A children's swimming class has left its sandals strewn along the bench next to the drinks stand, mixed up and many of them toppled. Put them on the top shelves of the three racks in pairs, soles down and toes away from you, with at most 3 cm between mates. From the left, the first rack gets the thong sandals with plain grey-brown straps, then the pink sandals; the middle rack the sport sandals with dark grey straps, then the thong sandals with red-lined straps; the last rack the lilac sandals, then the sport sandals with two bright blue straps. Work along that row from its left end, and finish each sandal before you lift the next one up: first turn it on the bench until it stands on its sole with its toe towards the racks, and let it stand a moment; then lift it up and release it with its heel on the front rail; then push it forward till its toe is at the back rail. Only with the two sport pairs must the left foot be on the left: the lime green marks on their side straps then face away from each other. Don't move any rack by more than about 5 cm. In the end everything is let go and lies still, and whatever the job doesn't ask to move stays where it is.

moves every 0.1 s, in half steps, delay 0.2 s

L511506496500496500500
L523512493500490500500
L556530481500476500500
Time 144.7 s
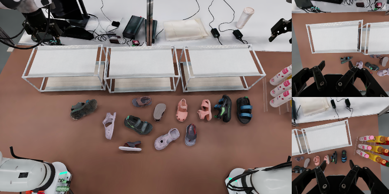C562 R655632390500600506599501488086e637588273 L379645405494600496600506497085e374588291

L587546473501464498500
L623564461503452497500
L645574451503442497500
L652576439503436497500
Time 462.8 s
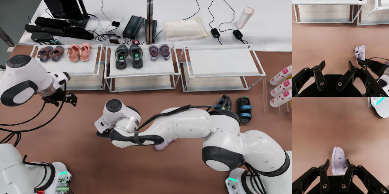C562 R442739317474596494404474507051e566636281 L396690338500600500600500500083e335590239

R500506504500500500460
R500506504500500500460
R500508504
R500508504
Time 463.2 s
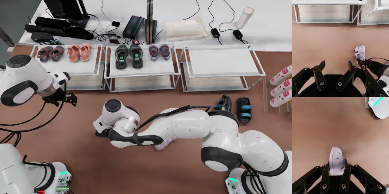C562 R441739317474596494404474507051e566636281 L396690338500600500600500500083e335590239

R500506504
R500506504
R500500504
R500494504
R507482508500506500490
R515470511500512500490
R544466524499536502490
R573464537501558503490
R608464548503578503490
R636464550504590502490
R651464545504596502490
R657464540504598502490
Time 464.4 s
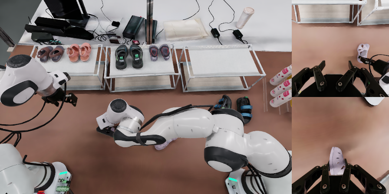C562 R448739325470595503412471537050e568629279 L396690338500600500600500500083e335590239

R655464536503598503490
R652464533502598505490e546404435
R649466534504598506490
R647466535506598505490
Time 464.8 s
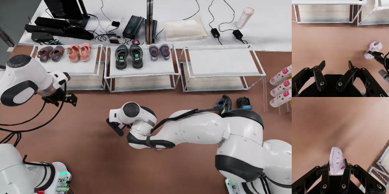C562 R467738333475595519439470573050e572618272 L396690338500600500600500500083e335590239

R645468539509598504490
R641468537509596504490
R639470536510596502490
R641472537508596501490
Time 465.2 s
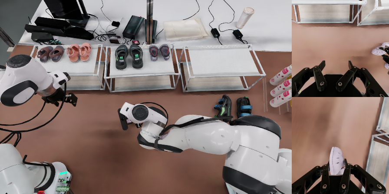C562 R486737340486594531482466592050e573612264 L396690338500600500600500500083e335590239

R645472539507596499490e526466472
R645472539508596497490
R645474539508596497490
R642474540508596497490
